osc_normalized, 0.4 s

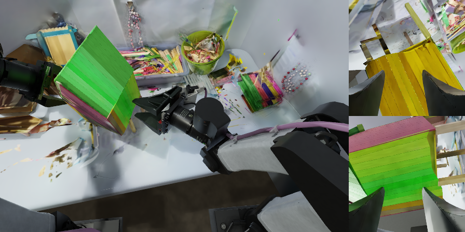R 294 57 148, 62 78 -8, -19 4 -98, 53. L 355 236 147, 25 -52 -82, 82 -35 46, 54. Camera 60 -1 557, 45 -7 -89, -8 -100 3

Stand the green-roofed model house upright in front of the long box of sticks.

[-0.003, -0.002, 0.001, 0.002, -0.005, 0.000, -0.25, 0.007, -0.003, 0.003, -0.002, 0.000, -0.006, -0.25]
